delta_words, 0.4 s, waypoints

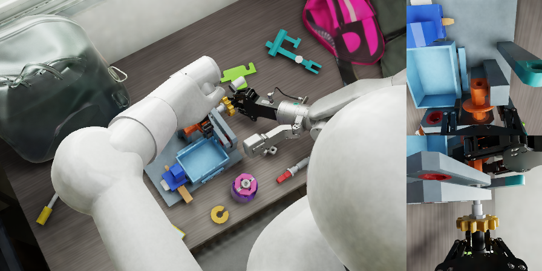R 75 1152 480, -79 46 40, -29 -86 42, 19. L -10 1146 419, 2 100 0, -55 1 83, 56. Camera 1220, 0 95 32, 100 0 0

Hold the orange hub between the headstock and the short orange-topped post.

R left 11 up 2 near 14 tipnear 1 ccw 2 tipleft 1 close 19 L right 0 tipaway 0
